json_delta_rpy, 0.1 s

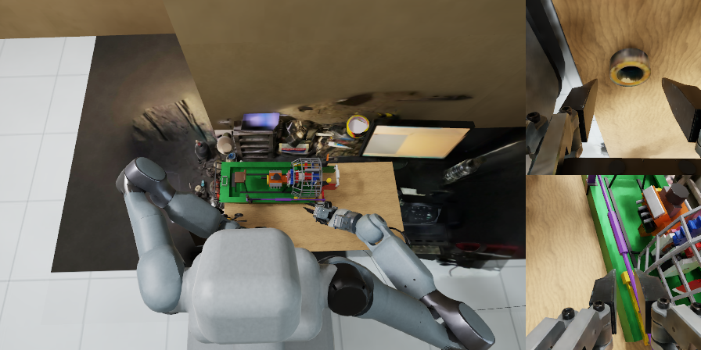R 276 -200 300, 41 62 -66, 91 -26 32, 16. L 150 -51 196, 0 -51 -86, 100 -3 1, 53. Camera 60 -28 1460, 29 0 -96, -3 -100 -1

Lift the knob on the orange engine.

{"right": {"grip": 0.17}, "left": {"position": {"x": 0.2, "y": -6.3, "z": -10.8}, "grip": 0.54}}
